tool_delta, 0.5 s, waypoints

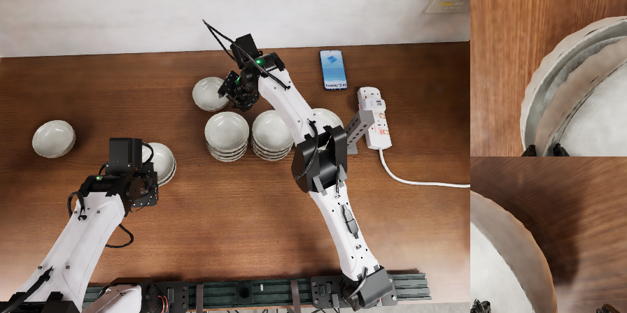R -30 746 470, -43 88 20, 78 47 -42, 46. L -228 717 203, -3 94 33, -8 -33 94, 9. Camera 793, -1 93 36, 100 1 0

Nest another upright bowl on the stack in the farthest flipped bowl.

R500499497500500500454 L500500500500500500543
